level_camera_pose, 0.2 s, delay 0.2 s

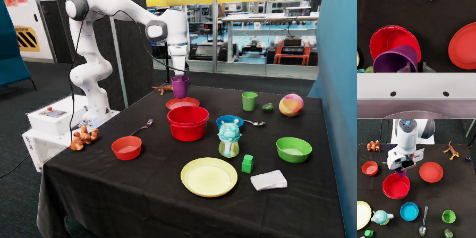R -15 320 989, 0 99 -13, -3 13 99, 4. Camera 541, -3 46 89, 100 6 0
R496580497500599487497513599004

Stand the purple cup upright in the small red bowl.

R484584487501599487491513599000
